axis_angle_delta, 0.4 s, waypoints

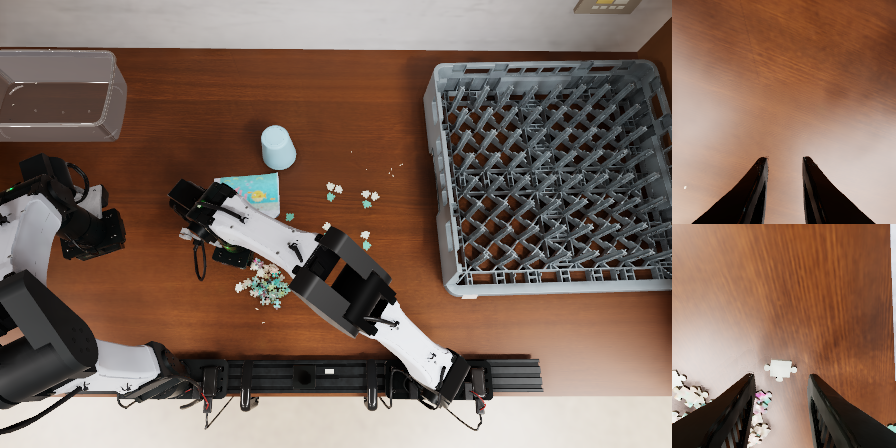R 251 130 22, 0 -1 -100, 96 -27 1, 35. L 245 378 71, 0 1 -100, 35 -94 -1, 24. Camera 32 -45 885, 30 -1 -95, 0 -100 1

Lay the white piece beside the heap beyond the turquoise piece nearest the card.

right position: 0.1 0.1 -0.4; rotation: 0.68 -0.73 0.00 0.7; gripper: 2.9
left position: 0.0 0.0 0.0; rotation: 0.03 -0.91 -0.41 0.1; gripper: 2.3
